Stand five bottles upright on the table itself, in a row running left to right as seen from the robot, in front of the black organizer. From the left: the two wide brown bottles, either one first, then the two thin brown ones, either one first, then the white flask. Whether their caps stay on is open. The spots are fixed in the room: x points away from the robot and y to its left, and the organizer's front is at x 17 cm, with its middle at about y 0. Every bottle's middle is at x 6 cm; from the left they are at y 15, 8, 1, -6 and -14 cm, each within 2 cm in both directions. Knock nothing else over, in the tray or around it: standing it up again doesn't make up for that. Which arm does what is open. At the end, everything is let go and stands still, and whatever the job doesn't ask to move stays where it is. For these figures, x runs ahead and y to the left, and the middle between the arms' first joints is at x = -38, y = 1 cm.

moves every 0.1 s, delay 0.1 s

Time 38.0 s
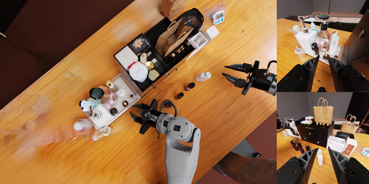C581 R589684301419540542546500589037e681677207 L489699260427562529538501593030e535668162

L480502496501489500500e511507515
L480501496501489500500e512508516
L490503498501493499500
L492504499500495499500
L490503500500494500500
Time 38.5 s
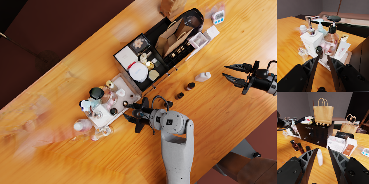C581 R589684301419540542546500589037e681677207 L481700258423562518523500597030e538671169

L490502500500494500500e510505513
L493502501500495500500e512506511
L496504501501496499500
L496504500501497500500
L494501500501497500500
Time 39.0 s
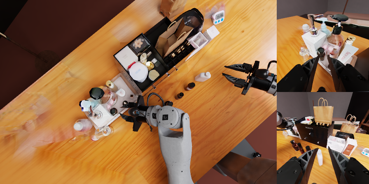C581 R589684301419540542546500589037e681677207 L477701258422562511514500599030e541672174

L494502501500497500500e511504510
L495500501501497500500e513506510
L501504501
L501502500
hold
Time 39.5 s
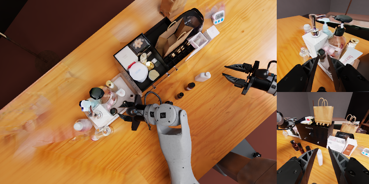C581 R589684301419540542546500589037e681677207 L475702258421561508510500599030e544673177

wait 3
L493505500
L485511499
L482512497
L483510498e503500505
L487507500e505501506
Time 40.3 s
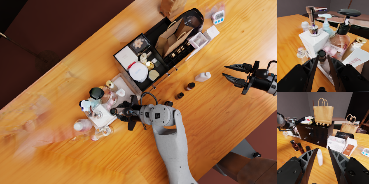C581 R589684301419540542546500589037e681677207 L470706258421561509510499599030e544673177

L493508500
L496504500499500500470
L498500500500500500470
L499499500500500500475
L500499500500500500475
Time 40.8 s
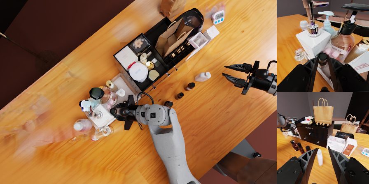C581 R589684301419540542546500589037e681677207 L467708258422562508510500599026e545673178

L500499500500500500475
L501490502
L503482503
L505472506
L507467507e511502514
L504478506e511502511
L503495503
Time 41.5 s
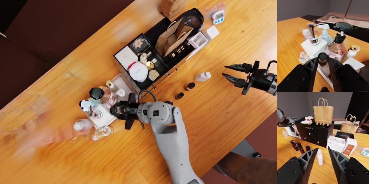C581 R589684301419540542546500589037e681677207 L469697260421561508511501599026e546673180

hold
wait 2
L512499491500505500490
L524498483500510500490
L518501484499507500490
L520502486499509500490e519512475
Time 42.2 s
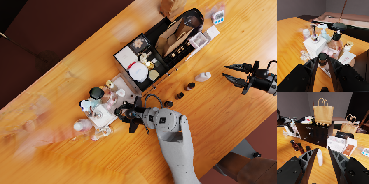C581 R589684301419540542546500589037e681677207 L475696257423562515519500598026e549676173

L528498486500513500490e524513468
L529502486501510499490
L528502490500511500490
L533500493499514500490
L527500495499511500490
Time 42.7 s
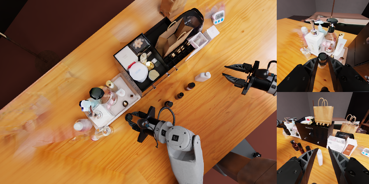C581 R589684301419540542546500589037e681677207 L489695251427562530538499592026e556680159

L527501500500512500490
L533500504500515500490e504498476
L527501502499511500490e503498482
L527503503500510500490
L533504507500512500490
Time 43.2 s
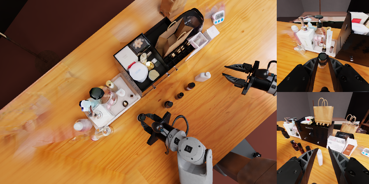C581 R589684301419540542546500589037e681677207 L503695252435562545557499582026e557679148

L533506506499512501490
L531509508500510501490
L529513509500507500490
L526513509499506500490
L517509506499504500490e495498499
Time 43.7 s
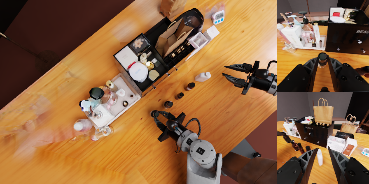C581 R589684301419540542546500589037e681677207 L518699256443561555570500572026e557678143

L508511503e494497497
L501513500
L500514500
L501513499
L501510499
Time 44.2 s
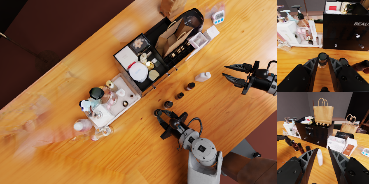C581 R589684301419540542546500589037e681677207 L521705257445561556571500570026e556677142

L501508500
L501507500
L501507500
L500507500
L500507500
